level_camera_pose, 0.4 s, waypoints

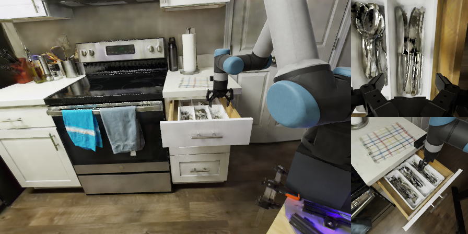R 225 415 910, 0 100 0, 100 0 -1, 85. Camera 355, -3 46 89, 100 6 0
R556604477500600500600500499085

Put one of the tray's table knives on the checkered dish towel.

R556604477501600500600499499081
